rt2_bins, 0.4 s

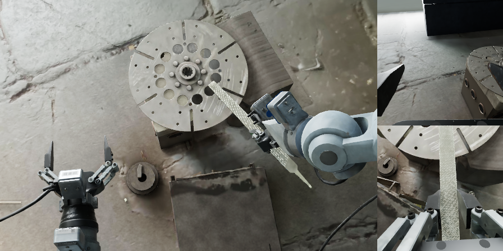R 360 -158 300, 38 17 -91, 43 -90 1, 22. L 419 199 395, 95 -17 -25, -18 -98 -1, 101. Camera 141 58 1331, 25 -7 -97, -28 -96 0

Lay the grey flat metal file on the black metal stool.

0 94 144 125 128 127 133 255 128 128 128 128 128 128 0
